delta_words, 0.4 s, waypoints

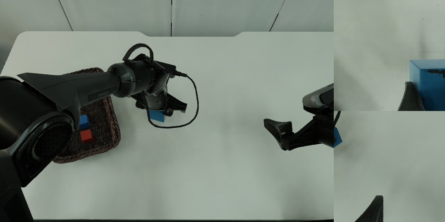R 259 433 233, -33 66 68, 90 1 43, 99. L -25 584 336, 5 98 21, 95 1 -30, 50. Camera 672, 0 87 49, 100 0 0

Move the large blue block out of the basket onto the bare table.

R right 0 tipaway 0 open 1 L right 54 down 43 near 4 tipaway 1 cw 9 tipright 1 close 42
